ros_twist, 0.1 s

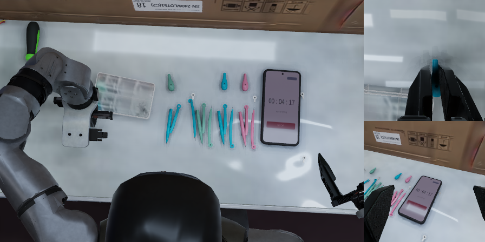R 165 -282 185, 90 36 -25, 37 -93 -3, 82. L 216 191 30, -29 2 -96, 0 100 3, 7. Camera 74 -10 900, 18 1 -98, 4 -100 0

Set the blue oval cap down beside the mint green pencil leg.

right_twist: {linear: {x: 0.000, y: 0.000, z: 0.000}, angular: {x: 0.00, y: 0.00, z: 0.00}}
right_gripper: {position: 0.082}
left_twist: {linear: {x: -0.046, y: -0.185, z: 0.016}, angular: {x: -0.01, y: -0.03, z: 1.62}}
left_gripper: {position: 0.000}
